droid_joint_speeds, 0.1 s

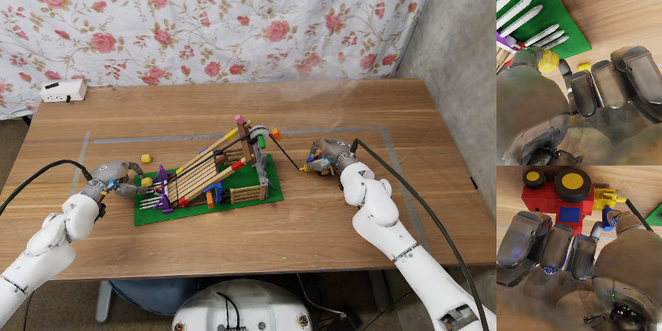R joints -54 -41 -20 -107 -36 -30 20, 608 -231 60, 22 31 -92, -89 45 -6, 9, tips -39 -156 235, -39 -174 237, -19 -148 138, 2 -149 134, 22 -157 126. L joints 57 60 24 -105 18 18 -6, 565 275 44, 13 -31 -94, 92 39 1, 24, tips -71 152 225, -71 186 226, -35 155 127, -17 158 124, 2 165 116. Camera 33 -8 896, 56 -3 -83, -6 -100 0

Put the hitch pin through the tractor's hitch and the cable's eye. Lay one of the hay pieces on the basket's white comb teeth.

[0.01, 0.01, -0.02, -0.01, -0.01, -0.02, 0.00, 0.78, 0.000, 0.000, 0.000, 0.000, 0.000, 0.000, 0.000, 0.000, 0.000, 0.000, 0.000, 0.000, 0.000, 0.000, 0.000, -0.03, -0.07, 0.04, 0.19, -0.03, -0.15, 0.01, 1.00, 0.000, 0.000, 0.000, 0.000, 0.000, 0.000, 0.000, 0.000, 0.000, 0.000, 0.000, 0.000, 0.000, 0.000, 0.000]
